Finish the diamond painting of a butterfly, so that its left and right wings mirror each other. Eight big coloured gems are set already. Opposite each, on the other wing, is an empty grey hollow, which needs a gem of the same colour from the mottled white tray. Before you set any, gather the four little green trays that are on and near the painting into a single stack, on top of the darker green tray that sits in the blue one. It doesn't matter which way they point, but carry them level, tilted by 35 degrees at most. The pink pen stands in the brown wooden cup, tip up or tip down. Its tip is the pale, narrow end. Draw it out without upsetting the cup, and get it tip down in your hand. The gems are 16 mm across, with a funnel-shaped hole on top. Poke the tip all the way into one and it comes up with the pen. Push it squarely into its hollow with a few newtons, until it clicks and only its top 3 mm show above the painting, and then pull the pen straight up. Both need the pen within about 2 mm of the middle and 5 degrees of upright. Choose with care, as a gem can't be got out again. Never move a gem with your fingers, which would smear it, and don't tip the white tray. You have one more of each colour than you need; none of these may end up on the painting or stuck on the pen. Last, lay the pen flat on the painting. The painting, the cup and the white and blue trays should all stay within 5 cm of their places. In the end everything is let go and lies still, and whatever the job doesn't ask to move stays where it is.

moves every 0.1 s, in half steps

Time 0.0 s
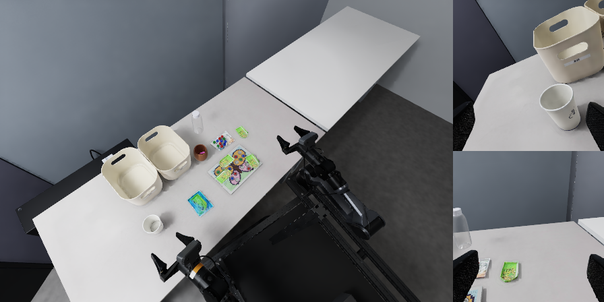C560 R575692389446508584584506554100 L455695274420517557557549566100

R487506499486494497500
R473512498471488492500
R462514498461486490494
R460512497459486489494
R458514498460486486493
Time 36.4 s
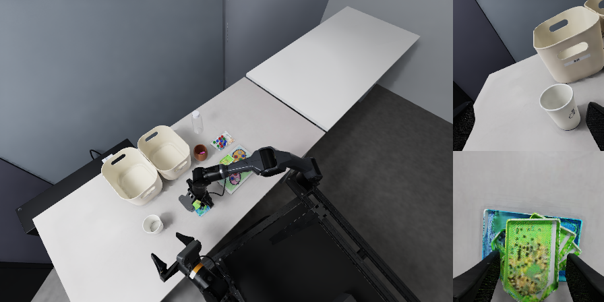C560 R477737323490599490430500572060 L455695274420517557557549566100

R532468552
R537470565
R538480567
R537488569
R537490571501498504500
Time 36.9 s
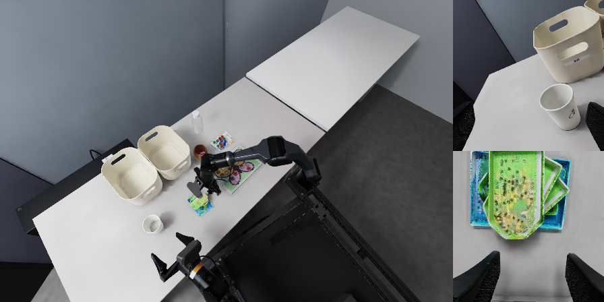C560 R485734337491599490431501572060 L455695274420517557557549566100

R536490567
R537490569501500504505
R539490570499500503505
R538490569
R538492569
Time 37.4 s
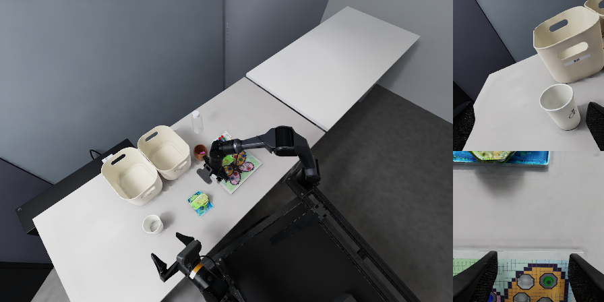C560 R494734352491599490431501572065 L455695274420517557557549566100

R538492569
R538492567
R538492569501498504500
R536492563
R531490555
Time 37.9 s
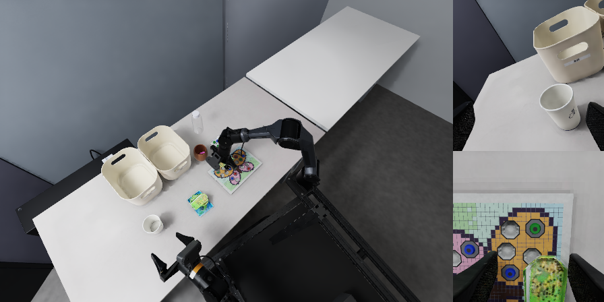C560 R502735367490599490431501572065 L455695274420517557557549566100

R525490546
R515490526
R512494519
R511496517
R512496519
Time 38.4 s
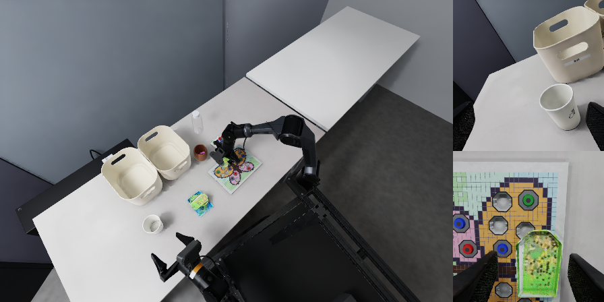C560 R506735373490599490430500572065 L455695274420517557557549566100

R509496518
R509494516
R508494514
R507494512
R507494512
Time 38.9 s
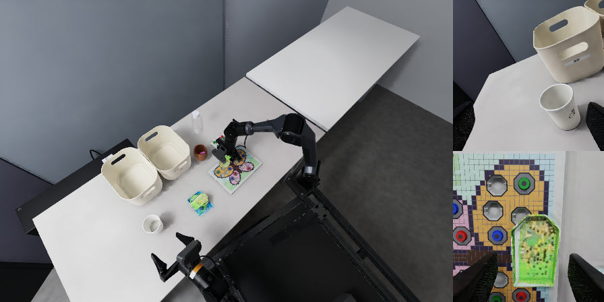C560 R508736376490599490430500572065 L455695274420517557557549566100

R504494509
R501492504
R500490500
R499490498
R499492498
R499492498
R499492498
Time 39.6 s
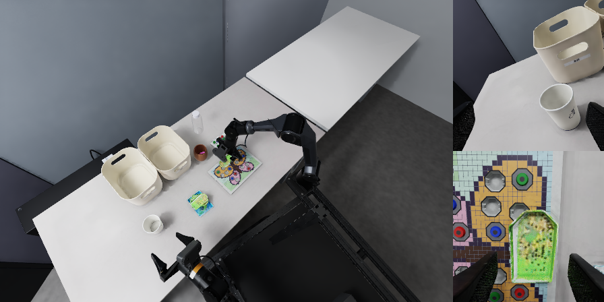C560 R508736377489599490430500572065 L455695274420517557557549566100

R500494500
hold
hold
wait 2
R499530496502502499500
R498560494
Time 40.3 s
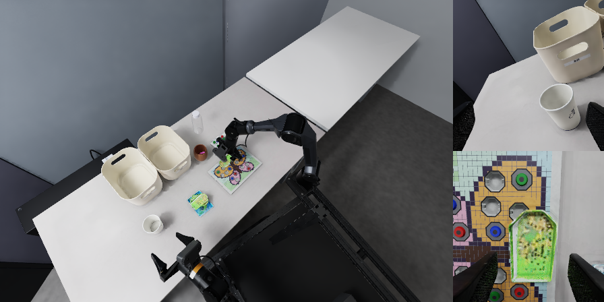C560 R508737377488599490431499572065 L455695274420517557557549566100

R498554494
R497540493
R497520493
R498514494499500498495
R498514494499498498495
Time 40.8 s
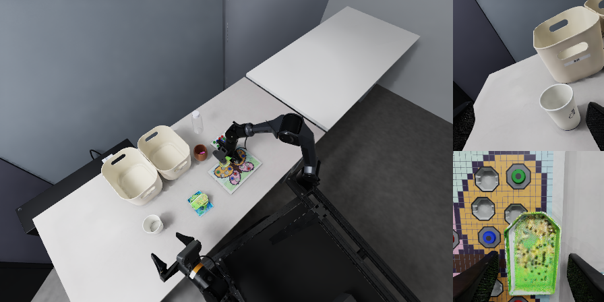C560 R508741377488599491432499573062 L455695274420517557557549566100

R498514494499498498490
R498510494499498498490
R499504496499500498490
R497502499500500500490
R498500501500500500491
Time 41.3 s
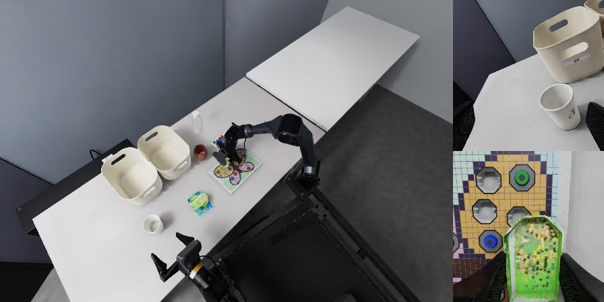C560 R508743376489599490431500572047 L455695274420517557557549566100

R498498501500500500494
R498498501500500500495
R498500501500500500495
R491476489500506500505
R485454474500510500500
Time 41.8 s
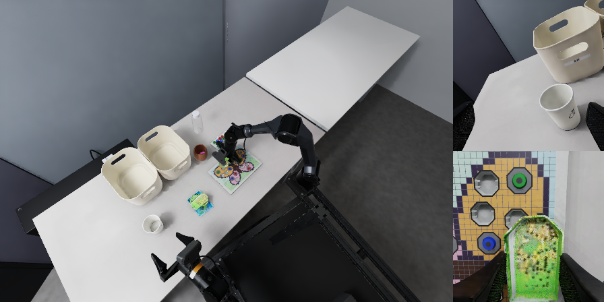C560 R507742376489599490432499573047 L455695274420517557557549566100

R472452453500516500500
R466458436500518500500
R463466435500520500500
R462470433500522500500
R462474433500522500500
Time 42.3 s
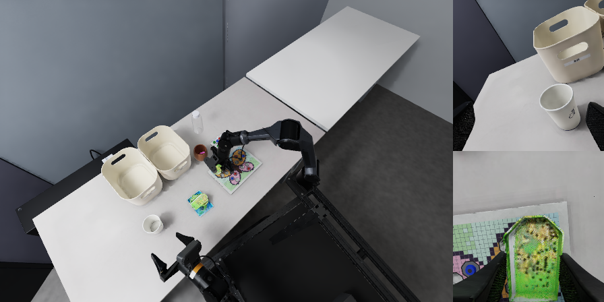C560 R498735362486599491442499581047 L455695274420517557557549566100

R465482434500522500500
R464486433501522497500
R464488433501522497500
R465488434501522497500
R465486434501522497500
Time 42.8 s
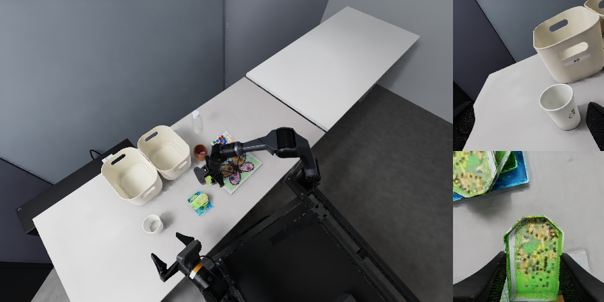C560 R489733346485599493454500589047 L455695274420517557557549566100

R465486434501522497500
R466486436501522497500
R466486438501520497500
R469486444501520497500
R472486453501518497500
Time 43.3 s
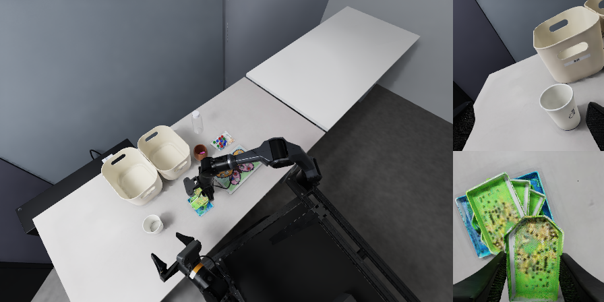C560 R481731331485599494467501594047 L455695274420517557557549566100

R479488463502514499500
R487490479504510499500
R490496485504508499500
R491498489504508499500
R491500489504506499500
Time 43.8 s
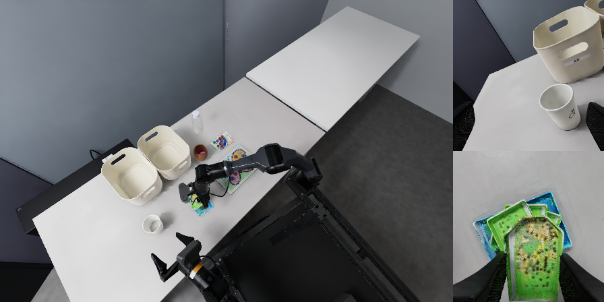C560 R478731325485599495473501596047 L455695274420517557557549566100

R494498490504506499500
R494498491
R495496493502504499500
R493498494502504499500
R495496498
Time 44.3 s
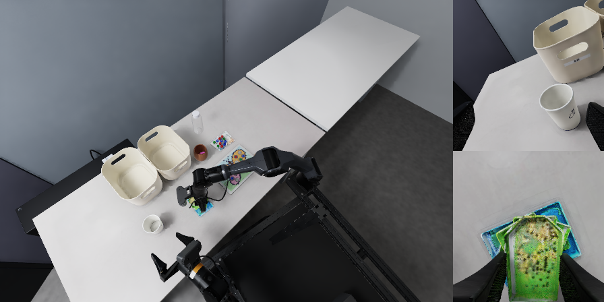C560 R476732322485599495475501597047 L455695274420517557557549566100

R498496501
R501494504
R502494506
R502494506
R502494506
R500494506
